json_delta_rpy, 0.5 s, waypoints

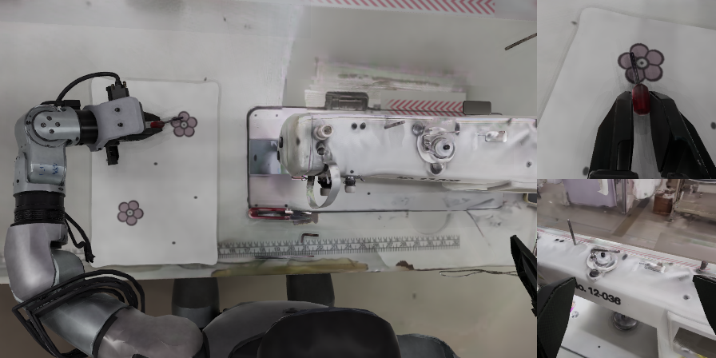R 170 -272 308, 87 40 -28, 41 -91 -3, 82. L 291 191 24, 15 -78 -61, -98 -20 1, 12. Camera 207 118 752, 1 -15 -99, 5 -99 15

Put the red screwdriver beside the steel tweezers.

{"right": {"position": {"x": 0.0, "y": 0.1, "z": -0.1}}, "left": {"position": {"x": -8.5, "y": -17.6, "z": 21.9}, "rotation": {"roll": -2.4, "pitch": -1.3, "yaw": -1.3}, "grip": 0.00}}
